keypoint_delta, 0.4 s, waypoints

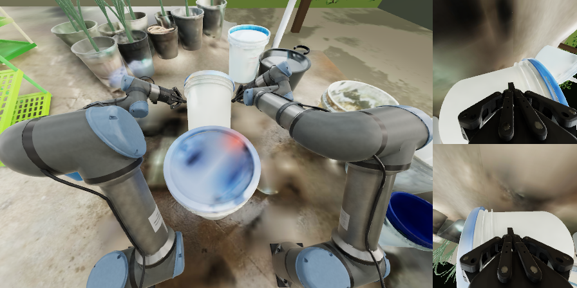R 105 558 705, -69 71 16, 13 34 -93, 0. L -191 562 701, 68 63 38, 10 -59 80, 0. Camera 767, 0 82 57, 100 0 0

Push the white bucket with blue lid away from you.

R498486517499499500499499500 L503487518502500500501500500
